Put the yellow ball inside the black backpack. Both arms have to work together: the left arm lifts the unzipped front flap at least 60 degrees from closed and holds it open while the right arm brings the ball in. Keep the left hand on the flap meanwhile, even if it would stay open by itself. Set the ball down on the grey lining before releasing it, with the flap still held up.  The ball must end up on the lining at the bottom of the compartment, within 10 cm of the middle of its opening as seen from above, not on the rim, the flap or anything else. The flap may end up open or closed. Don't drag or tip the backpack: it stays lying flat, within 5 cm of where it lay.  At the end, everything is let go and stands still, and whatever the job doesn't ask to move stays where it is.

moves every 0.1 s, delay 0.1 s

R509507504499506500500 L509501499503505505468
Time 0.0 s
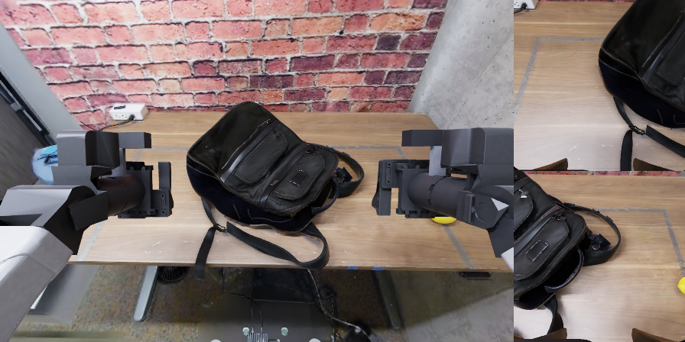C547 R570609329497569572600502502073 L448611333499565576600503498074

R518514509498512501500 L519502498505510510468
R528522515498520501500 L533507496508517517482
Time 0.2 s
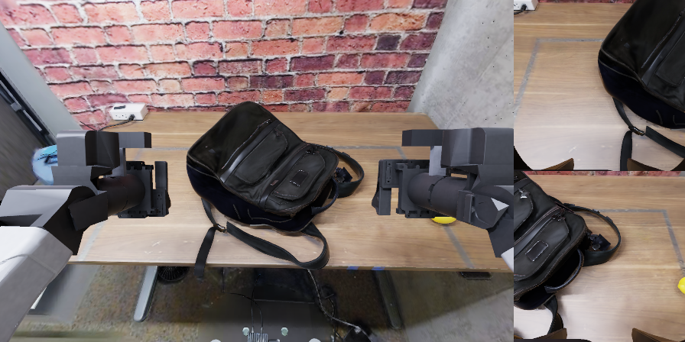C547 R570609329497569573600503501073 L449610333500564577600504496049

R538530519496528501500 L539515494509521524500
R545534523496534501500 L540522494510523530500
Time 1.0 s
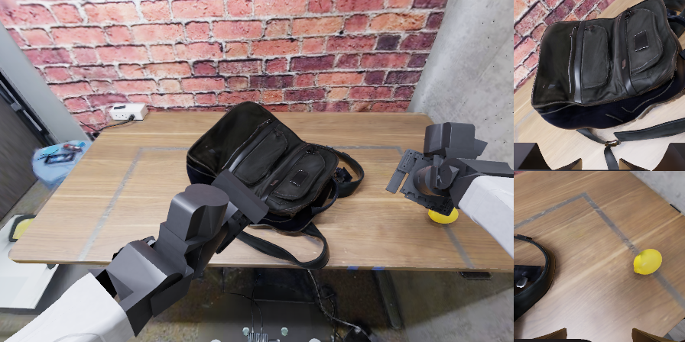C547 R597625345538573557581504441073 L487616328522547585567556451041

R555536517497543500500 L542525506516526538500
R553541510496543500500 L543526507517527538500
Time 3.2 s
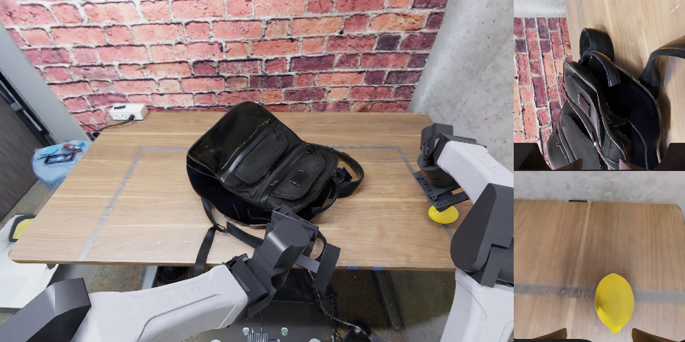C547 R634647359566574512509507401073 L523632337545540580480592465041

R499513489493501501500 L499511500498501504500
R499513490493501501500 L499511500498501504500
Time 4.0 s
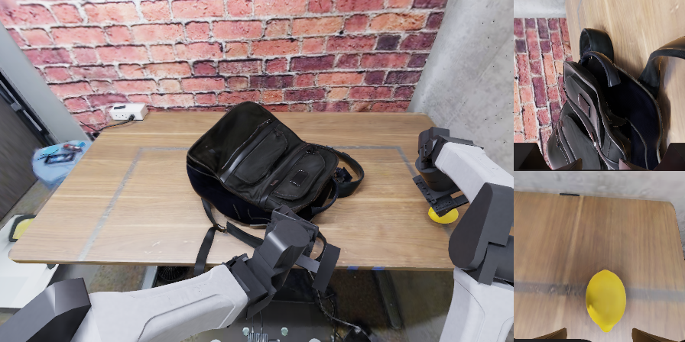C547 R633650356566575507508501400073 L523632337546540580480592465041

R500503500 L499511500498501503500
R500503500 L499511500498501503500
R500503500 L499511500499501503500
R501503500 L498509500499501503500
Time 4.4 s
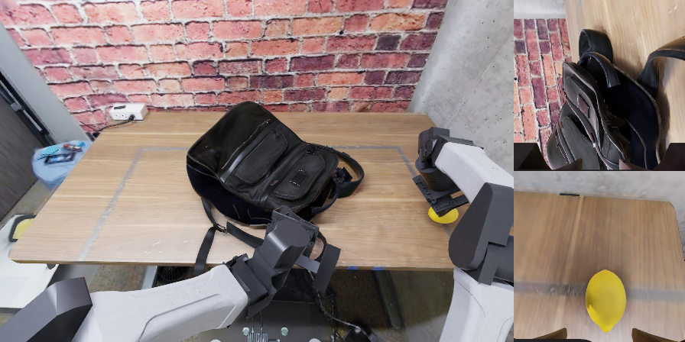C547 R633650356566575507508501400073 L524632336546541579480591465041

R501503500 L498506500
R501502500 L498504500
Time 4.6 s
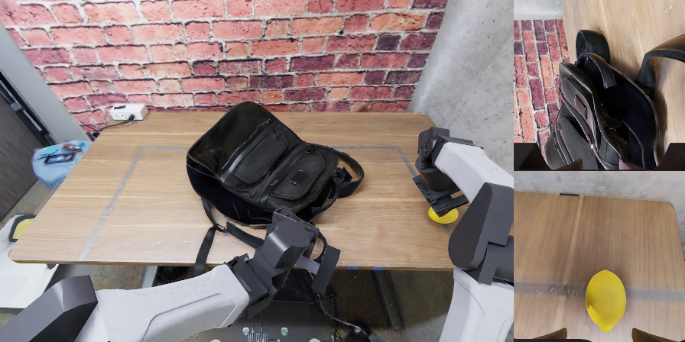C547 R634650356566575506508501400073 L524633336546541579478591465041

R500502500 L497504500
L497504500
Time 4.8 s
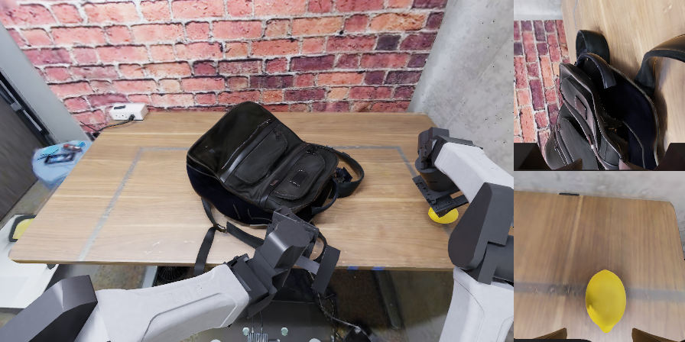C547 R634651356566575506508501400073 L524633337546541579478591465041

L497504500
L498504499
L498504499
L498504499
L498504499
L498504499
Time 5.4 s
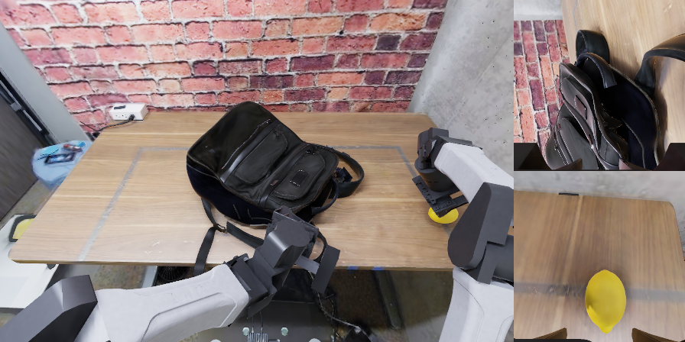C547 R634651356566575506508501400073 L524633337546541579478591465041

L498504499
L498504499
R508508496500499501500 L503508510501499500500
R515516493 L508512520502499499500
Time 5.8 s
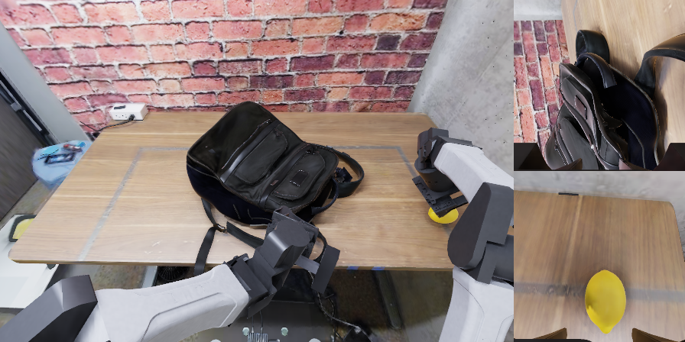C547 R634651356566575506508501400073 L524634337546541579478591465041

R520524493500498502500 L513511529503500498500
R522530493499498502500 L518500533505500494500
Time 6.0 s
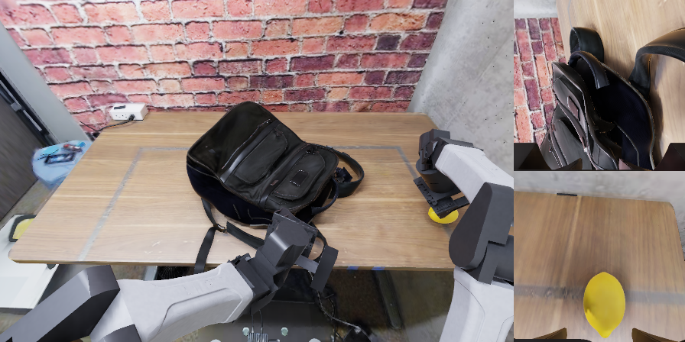C547 R636653355566575505507500400073 L523640339544544578476590463041

R519526499501497502500 L523481535506501487500
R514525504501496502500 L525472534504501483500
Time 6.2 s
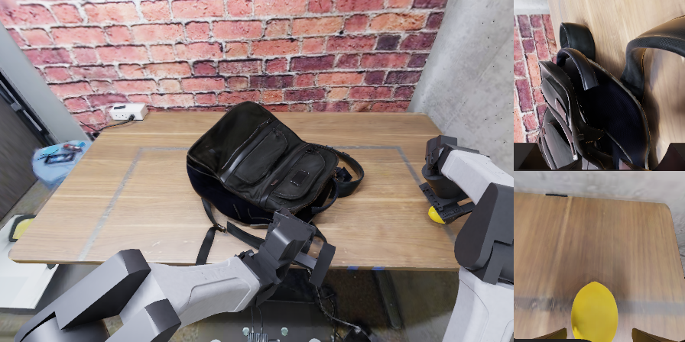C547 R640656353567575503506499400073 L525643344544544579476590463042

R509523505501495503500 L520474528502502484500
R508520506502496503500 L517479522500502486500
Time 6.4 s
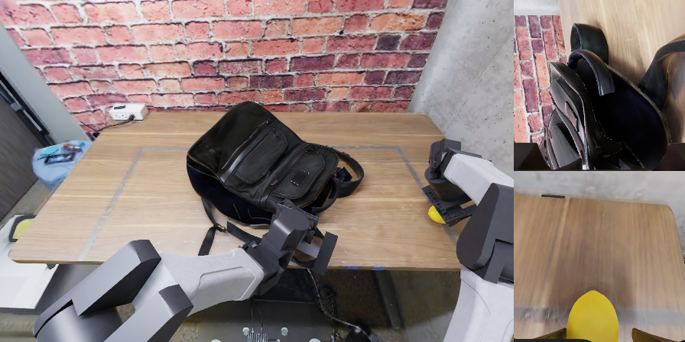C547 R643658353567574503506498400073 L527640349546540579481592465042

R506517505502496503500 L513485512499502489500
R506514505502497503500 L511484508500501491500
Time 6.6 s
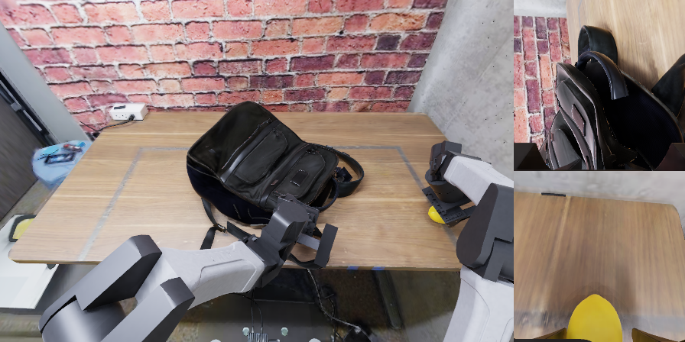C547 R645660353567574503507498400073 L529639351549539578485592464042

R502507505503497502500 L508482506501500493460
R500501506503497501500 L507481505501499493460
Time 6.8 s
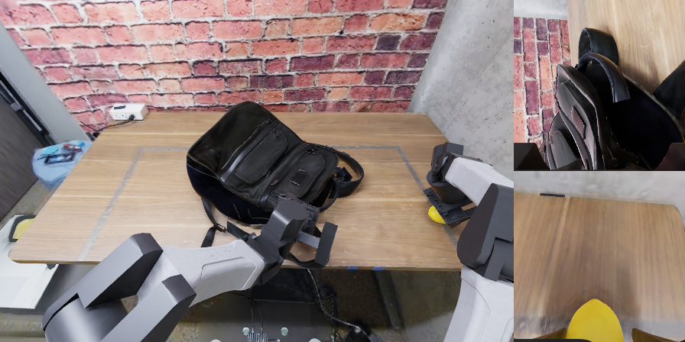C547 R646661353567574503506498400073 L529640351550539577486592463035

R499499507503497501500 L506476506502499493473
R498499506503497501500 L506473507503499493483
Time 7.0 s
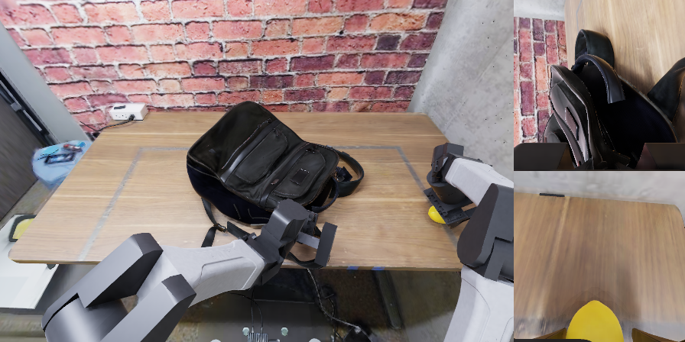C547 R646661353567574503506499400073 L530641351551540576487591461018

R498499506503497501500 L505468506504500493484
R498499506503497501500 L504462506504500493484
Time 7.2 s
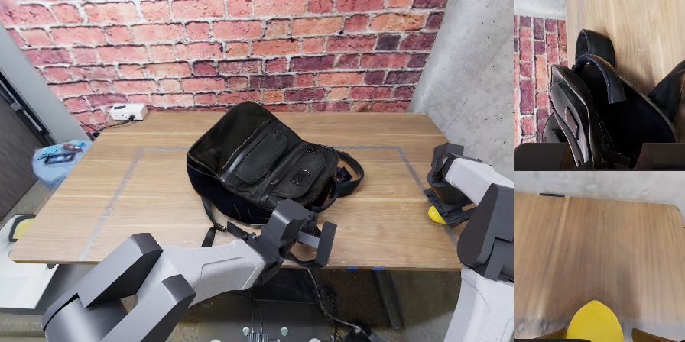C547 R646661353567574503506499400073 L530641351551540576488591460017

R498499506503497501500 L502451504502501489490
R498499506503497501500 L500439501499502485490
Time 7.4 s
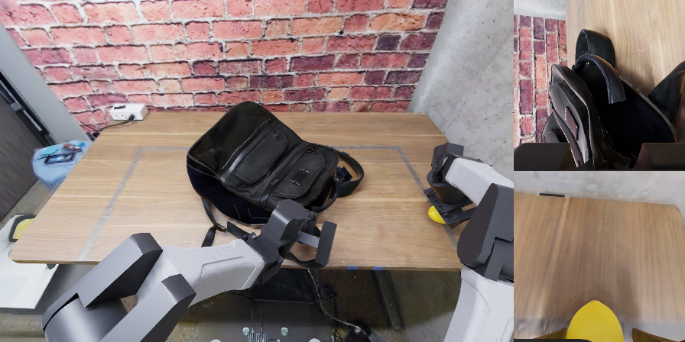C547 R646661353567574503506499400073 L530641351551540576489591459017

R498500505502498502500 L494425500494503479490
R498500503 L489418499491504475490
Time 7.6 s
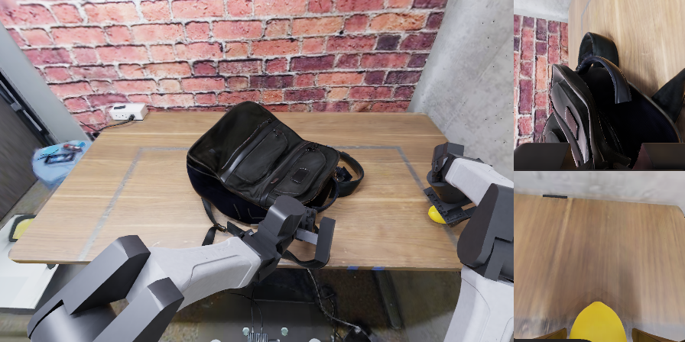C547 R646661354567574505507500400073 L529637350554540574494590456016

R498500501501499501460 L484415500488505473490
R498499500501499501460 L478415501486505472490
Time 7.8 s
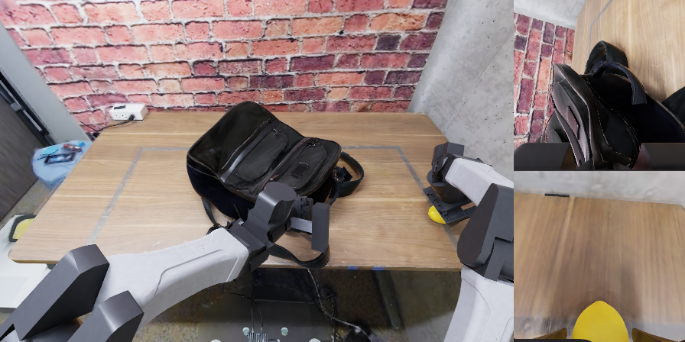C547 R646661354566575506508500400066 L528628349560539570504586449016

R498499500501499501460 L473417503485505472490
R498499500500499501460 L468420505485505472490
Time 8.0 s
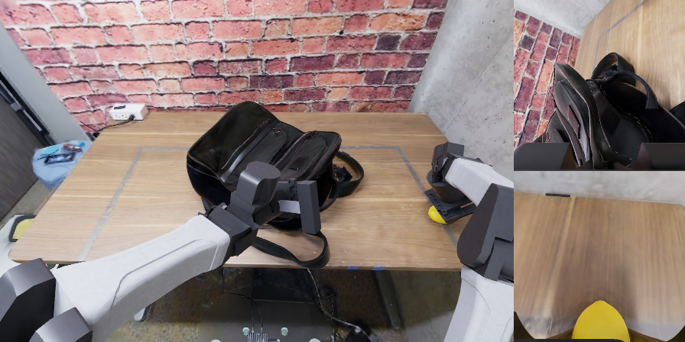C547 R646661355566575506508501400055 L525619350567537564515579440016

R498499500500500501460 L466433511483505474490
R498499500500500501460 L464445516482505475490
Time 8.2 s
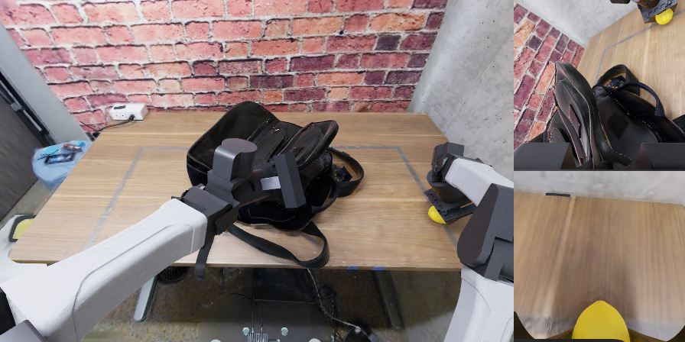C547 R646661355566575506508501400055 L520609351574533559524569431016

R499499499 L464453519482505476490
L466460520482506477490
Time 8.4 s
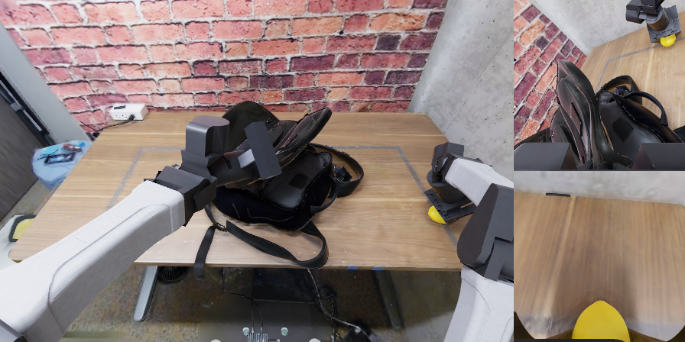C547 R646661355566575506508501400055 L514601354579528555533556424016

L469467520485506479490
R498499500 L470471520487505480490
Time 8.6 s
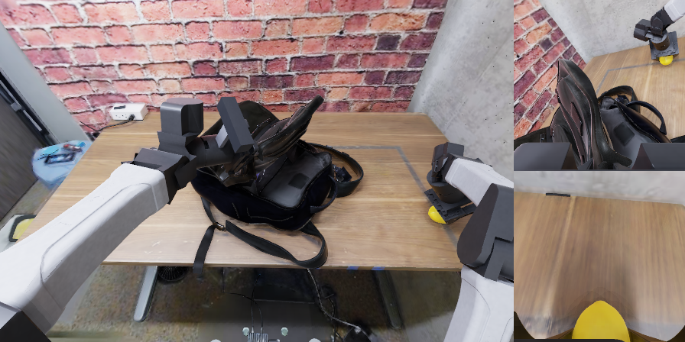C547 R646661355566575506508501400055 L508596358584523550537543418016

R498499500 L473474520491504483490
R498499500 L475475520494503485490
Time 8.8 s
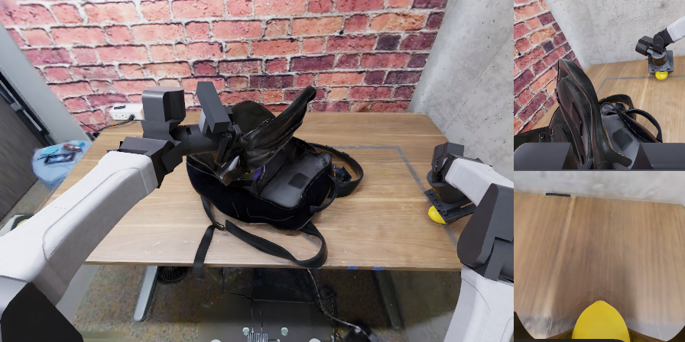C547 R646661355566575506508501400055 L504592361587518546539532413015

L478479519496502488490
L480482517498501490490
